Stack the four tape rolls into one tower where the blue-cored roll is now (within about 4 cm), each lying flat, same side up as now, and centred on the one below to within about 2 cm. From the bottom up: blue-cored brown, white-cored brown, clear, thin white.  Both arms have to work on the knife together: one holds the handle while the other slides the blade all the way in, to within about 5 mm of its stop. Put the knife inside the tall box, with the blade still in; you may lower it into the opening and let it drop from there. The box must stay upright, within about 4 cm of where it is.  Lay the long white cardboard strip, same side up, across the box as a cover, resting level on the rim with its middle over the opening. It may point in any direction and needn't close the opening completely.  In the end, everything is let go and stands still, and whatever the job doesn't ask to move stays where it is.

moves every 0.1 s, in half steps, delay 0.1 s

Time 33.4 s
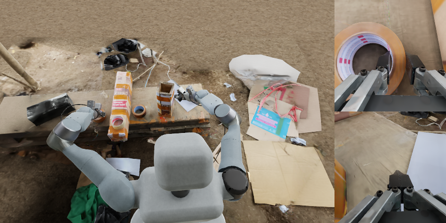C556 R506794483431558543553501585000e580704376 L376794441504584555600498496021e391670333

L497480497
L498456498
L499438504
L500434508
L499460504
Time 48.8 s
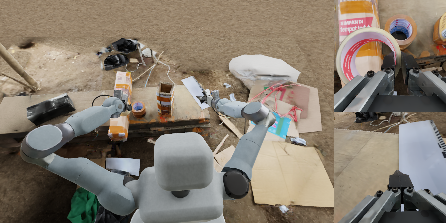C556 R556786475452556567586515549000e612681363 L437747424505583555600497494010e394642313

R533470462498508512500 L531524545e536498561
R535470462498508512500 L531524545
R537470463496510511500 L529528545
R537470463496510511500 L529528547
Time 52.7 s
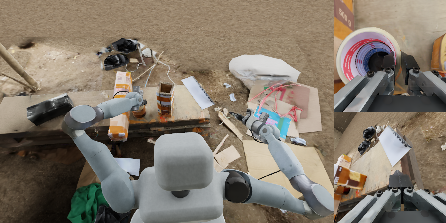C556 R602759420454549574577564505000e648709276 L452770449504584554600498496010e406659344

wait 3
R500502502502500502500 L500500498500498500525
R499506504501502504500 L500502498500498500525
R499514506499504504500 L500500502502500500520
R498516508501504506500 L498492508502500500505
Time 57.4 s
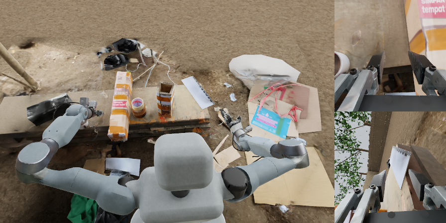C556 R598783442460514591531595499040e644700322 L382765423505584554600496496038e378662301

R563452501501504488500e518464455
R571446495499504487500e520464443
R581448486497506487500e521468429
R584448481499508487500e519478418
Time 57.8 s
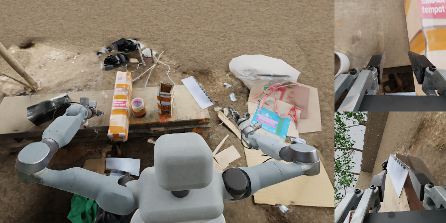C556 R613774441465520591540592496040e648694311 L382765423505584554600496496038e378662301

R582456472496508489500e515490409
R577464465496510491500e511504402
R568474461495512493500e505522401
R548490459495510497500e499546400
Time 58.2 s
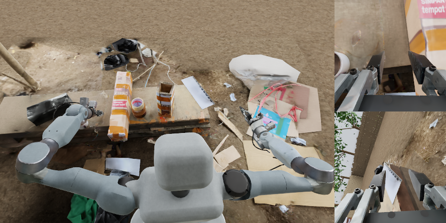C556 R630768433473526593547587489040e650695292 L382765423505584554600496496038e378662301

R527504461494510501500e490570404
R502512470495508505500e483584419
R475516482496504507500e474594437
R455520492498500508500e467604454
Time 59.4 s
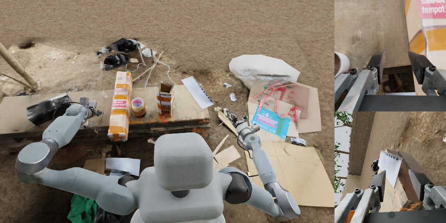C556 R601776434468531590541590483040e631744276 L382765423505584554600496496038e378662301

R462486516504496501500e485522515
R482494506e494510507
R491498502
R494500501
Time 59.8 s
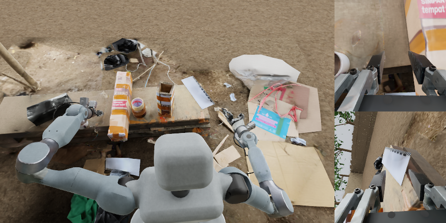C556 R596775436467530590541590485040e629748279 L382765423505584554600496496038e378662301

R496500499
hold
R496498499
hold
hold
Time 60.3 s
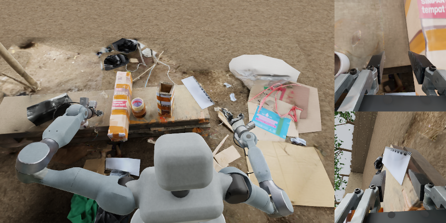C556 R596774436467529590541590486040e629748279 L382765423505584554600496496038e378662300

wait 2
R497506503502500502500 L483502494
R496512507503500505500 L465504491
R496522511504502511500 L448508485500500498500
R495526515503504513500 L442510484e502490498
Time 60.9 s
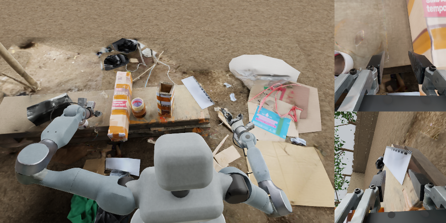C556 R595776437466526590537592488040e627751279 L377765422506584554600496495038e378663300

R494530517505504513500 L438510485500500498500e505486503
R494528519507504516500 L436508484
R496532520506506518500 L434508484500500500500
R495532522507506516500 L438508485
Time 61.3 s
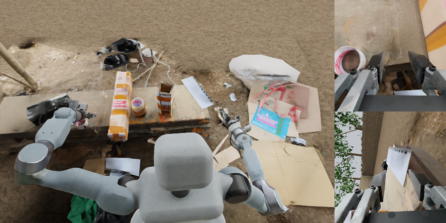C556 R593782441466518592526596491040e621756282 L365766420508583555600495493038e378662299

R495532522507504516500 L436512482
R495530522505504515500 L438514483500500498500
R496530520505504515500 L438516485
R493528521505504515500 L434518484e499508512
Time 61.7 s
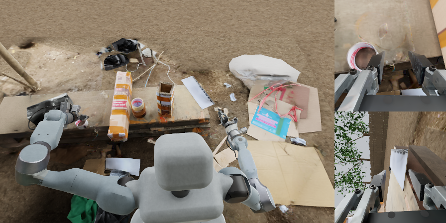C556 R591787445467510594515599495040e615762285 L354768417509583555600494492038e377664300

R493530521503504513500 L436518484500496502500
R493528521506504511500 L437518487
R493526523506502511500 L441518488499498504500
R493530525504502511500 L437518489
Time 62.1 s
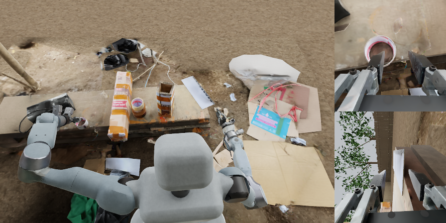C556 R590793449469503595506600498040e609766290 L342771415507583555600496493038e377667303

R494524527504502509500 L442520494497496503500
R492522527502502509500 L442524496497496503500
R496512518501502506500 L466516497
R494506517 L470518498500496502500e498522510
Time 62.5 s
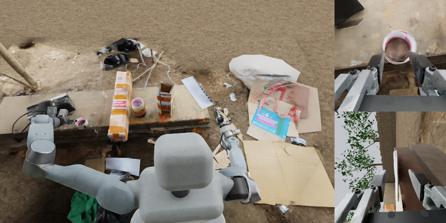C556 R588797453470500595500600500040e605768296 L332775414505584554600498495038e377671308

R496504520 L476520505e499524514
R494502519 L475524501
R497500514 L480518500
R498500512 L489514506
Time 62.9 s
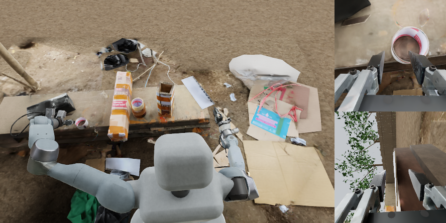C556 R587798457470500595500600500040e603769299 L328778415504584555600498496038e378674311

R498500510 L494514507
R496498507 L497514505
R496498507 L497514505500498502500
R498500508 L498514508
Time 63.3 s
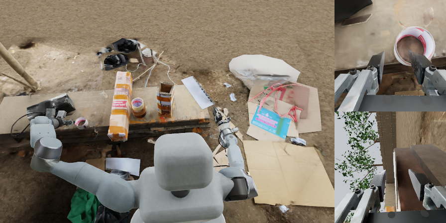C556 R587798458470500595500600500040e603769301 L326781416503584555600499497038e378676314

R498500508 L503512507
R499500504 L500508502
hold
hold
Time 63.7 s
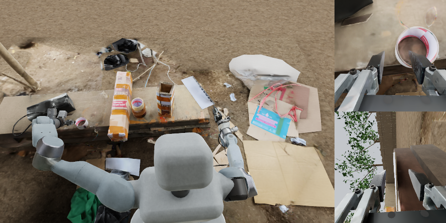C556 R587798459470500595500600500040e603769302 L326782417502584555600499497038e379678316

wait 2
L504514509
L507526516
L506538522
L501544525
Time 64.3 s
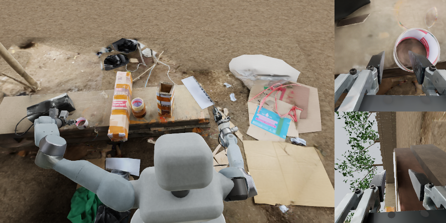C556 R587798459470500595500600500040e602769302 L328786420503583555600499497038e380681320

L499542522
L496538518
L494520507500500500461
L494508499500500500461
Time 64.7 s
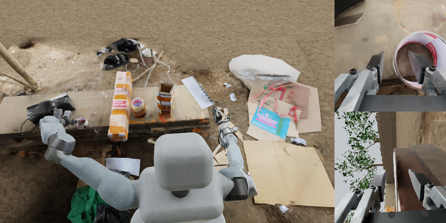C556 R587798459470500595500600500040e602769302 L328794424503584555600498496026e382687325

L494498499500498500474
L498500500500500500492
L498500500500500500492
L498500500500500500492
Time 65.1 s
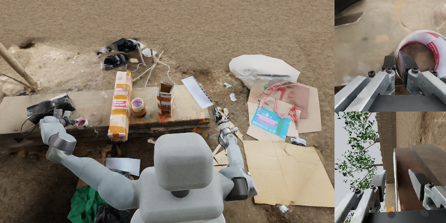C556 R587798459470500595500600500040e602769302 L328793424503584555600498496008e383687326

L500478500
L500454500
L498440500
L497444497e488470471
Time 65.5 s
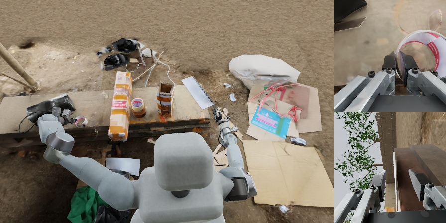C556 R587798459470500595500600500040e602769302 L328786424503584555600499496008e382684324

L498468498e490486479
L501486504
hold
hold
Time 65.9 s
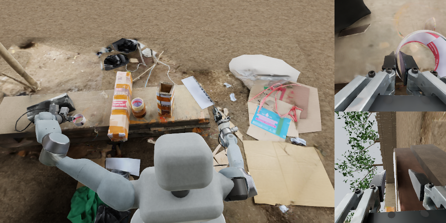C556 R587798459470500595500600500040e602769302 L328782424503583555600498496008e381681321

hold
L506480499
L514460501
L543436511
L568426515500502498492
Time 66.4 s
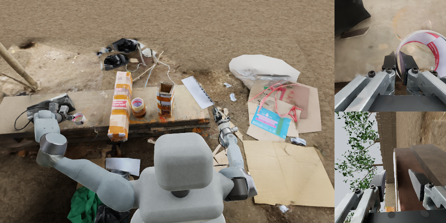C556 R587798459470500595500600500040e602769302 L330775424502584554600499497008e380676317

L591424523501504496492
L592428522
L592434520
L592436520501504496492
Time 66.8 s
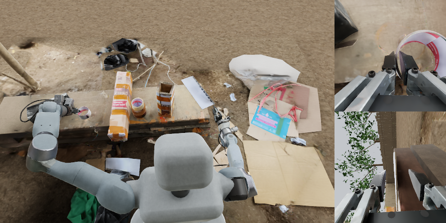C556 R587798459470500595500600500040e602769302 L347761429503584554600498497008e380666311

L592438522501504496492
L586436527
L576448526
L564462524
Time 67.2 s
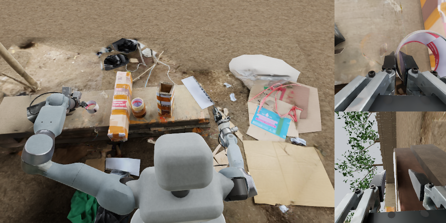C556 R587798459470500595500600500040e602769302 L364749433505584554600497495008e382659309

L557480518e523464517
L561484519e528458522
L556492514
L556498514
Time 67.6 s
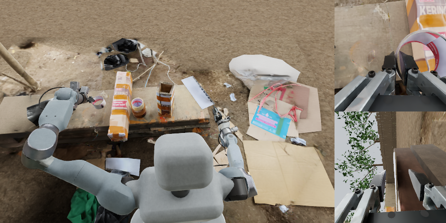C556 R587798459470500595500600500040e602769302 L376746437505584554600497496008e386653311

L562498515
L564498516e531466527
L565502514e538460531
L555502512
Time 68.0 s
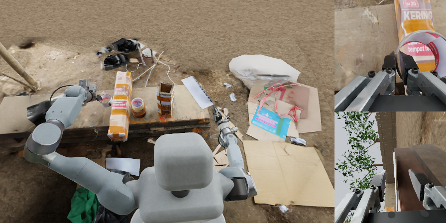C556 R587798459470500595500600500040e602769302 L389745441506584555600496495008e390649315

L555504512
L561502513
L565504514e537472528
L565504514e542470532
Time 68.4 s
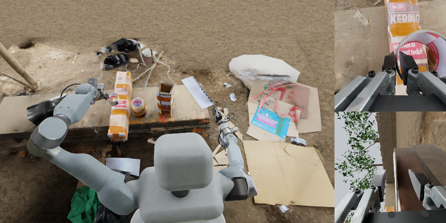C556 R587798459470500595500600500040e602769302 L401745443506583555600496495008e395644319

L557506510
L555508512
L561510513500500502492
L563510513
